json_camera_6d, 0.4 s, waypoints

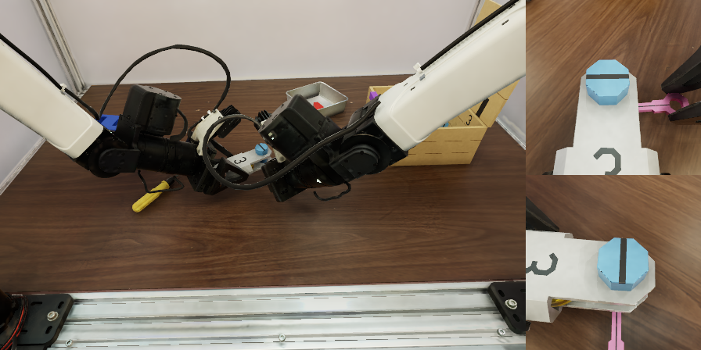R 27 0 611, -35 8 94, 84 -42 34, 18. L -53 -15 626, 78 13 61, 45 57 -69, 55. Camera 454, -3 -75 -66
{"right": {"position": [0.027, 0.000, 0.611], "rotation": [-0.424, -0.902, -0.083, 0.837, -0.425, 0.344], "gripper": 0.018}, "left": {"position": [-0.053, -0.015, 0.626], "rotation": [0.438, -0.812, -0.386, 0.449, 0.570, -0.688], "gripper": 0.055}}

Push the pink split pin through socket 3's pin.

{"right": {"position": [0.027, 0.000, 0.611], "rotation": [-0.429, -0.900, -0.077, 0.835, -0.428, 0.345], "gripper": 0.000}, "left": {"position": [-0.048, -0.010, 0.621], "rotation": [0.444, -0.808, -0.388, 0.430, 0.572, -0.699], "gripper": 0.014}}
